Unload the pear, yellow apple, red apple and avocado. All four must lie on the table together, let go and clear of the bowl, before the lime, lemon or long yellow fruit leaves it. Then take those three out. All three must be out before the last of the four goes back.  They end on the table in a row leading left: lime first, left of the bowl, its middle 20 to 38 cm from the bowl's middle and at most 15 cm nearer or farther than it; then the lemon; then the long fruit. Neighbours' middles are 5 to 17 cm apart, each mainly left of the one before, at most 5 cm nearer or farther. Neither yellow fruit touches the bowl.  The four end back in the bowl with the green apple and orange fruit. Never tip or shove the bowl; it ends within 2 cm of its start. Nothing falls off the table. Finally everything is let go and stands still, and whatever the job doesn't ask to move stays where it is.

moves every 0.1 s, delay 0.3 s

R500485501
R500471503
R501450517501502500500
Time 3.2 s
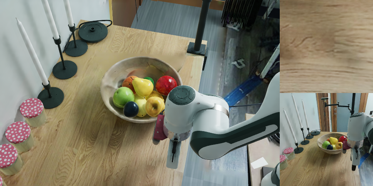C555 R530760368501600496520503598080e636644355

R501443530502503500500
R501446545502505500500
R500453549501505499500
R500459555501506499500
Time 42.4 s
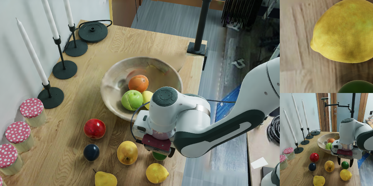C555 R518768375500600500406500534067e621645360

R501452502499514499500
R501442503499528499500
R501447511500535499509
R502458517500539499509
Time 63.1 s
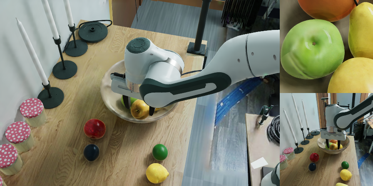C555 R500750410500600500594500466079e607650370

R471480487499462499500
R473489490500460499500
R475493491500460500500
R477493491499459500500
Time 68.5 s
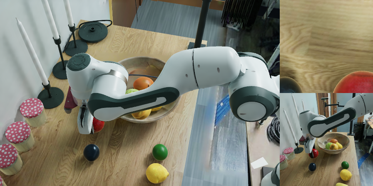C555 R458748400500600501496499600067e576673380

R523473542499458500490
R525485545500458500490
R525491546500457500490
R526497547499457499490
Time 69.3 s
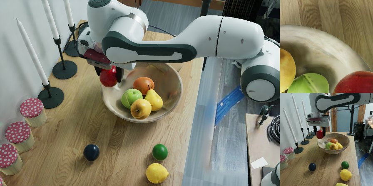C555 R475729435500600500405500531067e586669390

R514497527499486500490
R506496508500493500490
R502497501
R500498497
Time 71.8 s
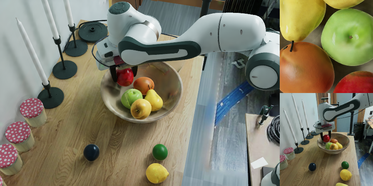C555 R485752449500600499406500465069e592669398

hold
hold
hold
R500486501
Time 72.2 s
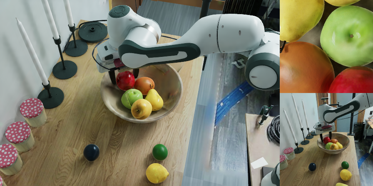C555 R485753449500600499406500465079e592669398

R500470501
R493457483
R485457464499501500500
R475478445500502500490
R472495439500503500490
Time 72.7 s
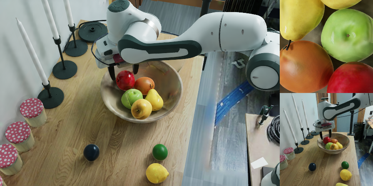C555 R484742447500600500406500465079e591668395

R471509436499503500495
R471509439500503500500
R471510441
R470511440501502500500
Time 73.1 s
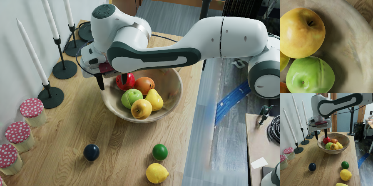C555 R472737421500600499405500469069e587667388

R471515442500503500500
R472517444
R480519463500502500500
R487520478
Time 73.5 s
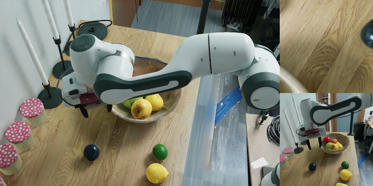C555 R462741397500600500404500471069e581670383

R495511496
R498502500
R500498501
hold
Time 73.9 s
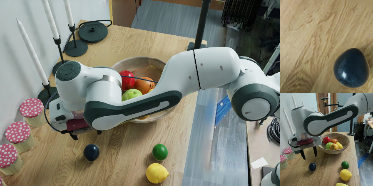C555 R454749382501600499404501474069e574675378

hold
hold
hold
hold
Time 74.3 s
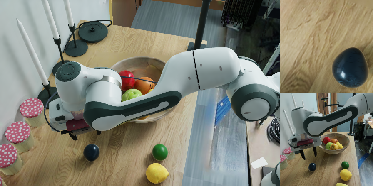C555 R454749383500600500404500474069e574675378

R502511491500503500500
R504523483500506500500
R505531480500506501500
R504529485500505501500
R503525493
R501525495
R499520499
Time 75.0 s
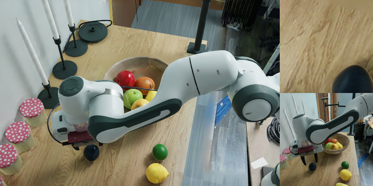C555 R456760376500600499402500482069e574675378

R499515500
R499506500501500500460
R499503500501500500460
R499501500500500500460
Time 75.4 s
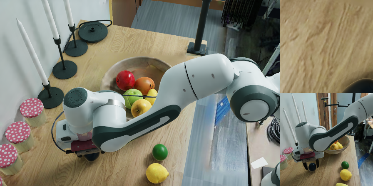C555 R456769375500600499402500482069e573676378

R499501500500500500460
R499501500500500500460
R499501500500500500460
R500485500
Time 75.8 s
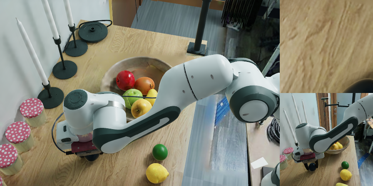C555 R456769375500600500402500482056e573676378

R501470501
R509445507500507500490
R517433512499515499490
R531441526499520499490
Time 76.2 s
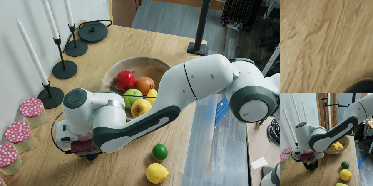C555 R456764375500600500402500482056e575674377

R539454535500523499490
R548475543500526500490
R551484544500527500490
R553494546500529501490
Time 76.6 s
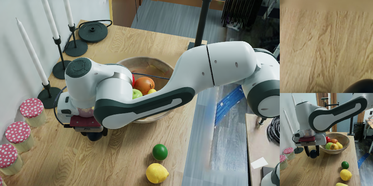C555 R464741383500600500400500507056e584665376

R552497546500530501490
R553498545500529501490
R552497545500529500490
R552497545500527500490
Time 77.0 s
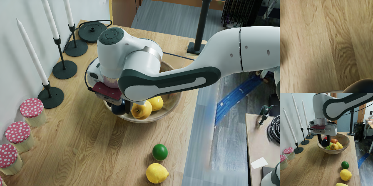C555 R489734407501600500416500554056e602653374

R551497546500526501490
R550496544500523501490
R549497543500519500490
R537498532500512500490
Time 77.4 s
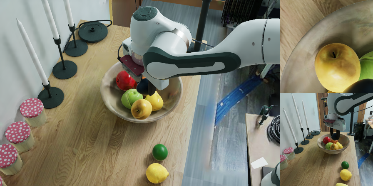C555 R508733425501600500442501581056e613648371

R526498522499507500490
R510498507500503501490
R503499500
R500500496
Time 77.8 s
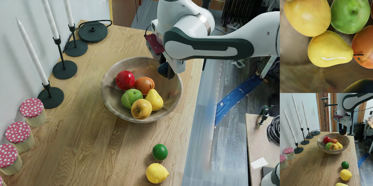C555 R527732442500600500463500593056e620646369

R501500498
hold
hold
hold
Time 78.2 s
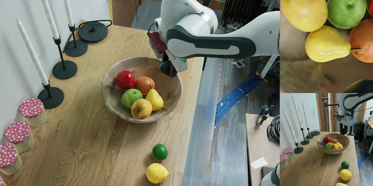C555 R528732443500600500465500594056e621646369

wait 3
R496512498
R492525496
R488543495
R487550496
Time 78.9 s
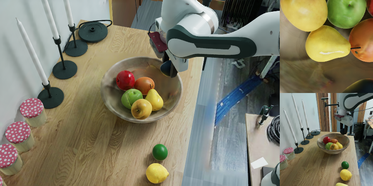C555 R528732443500600500465500594056e620646369

R492542498
R496530500
R499516501500500499514
R500512501500500499512
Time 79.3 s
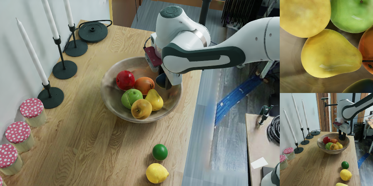C555 R524752440500600499465500594056e616647373

R499506501500500500509
hold
hold
hold
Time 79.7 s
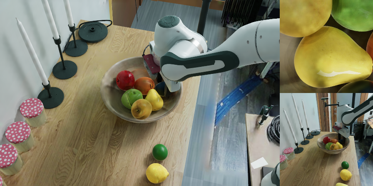C555 R523757440500600499465501594067e614648375

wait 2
R500484500
R500467500
R500442500500500499512
R501432499500500499512
R500444499499500500506
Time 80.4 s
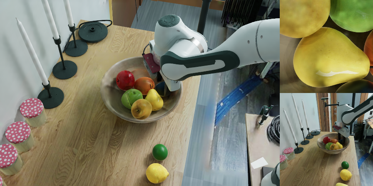C555 R523751441499600500465500594067e615648373

R500462499
R500488501
R499498501
R499502500
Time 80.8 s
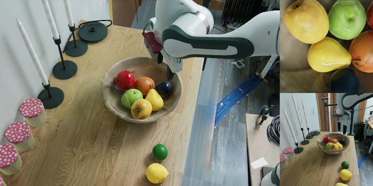C555 R524728440500600500465500594079e619646369

hold
hold
hold
hold
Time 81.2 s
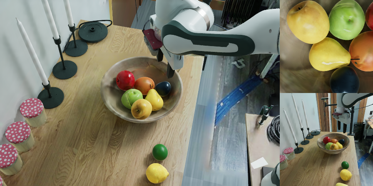C555 R523727440500600499465501594079e619646369

hold
hold
hold
hold
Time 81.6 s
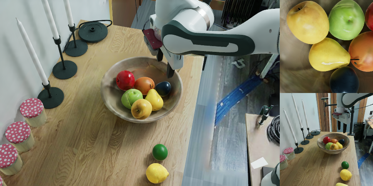C555 R523726440500600499465501594079e619646369

hold
hold
hold
hold
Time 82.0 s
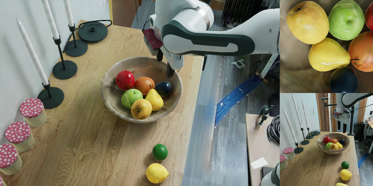C555 R523726440500600499465501594079e619646369

hold
hold
hold
hold
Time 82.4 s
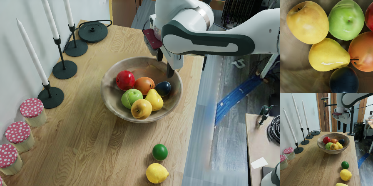C555 R523726440500600499465501594079e619646369

done
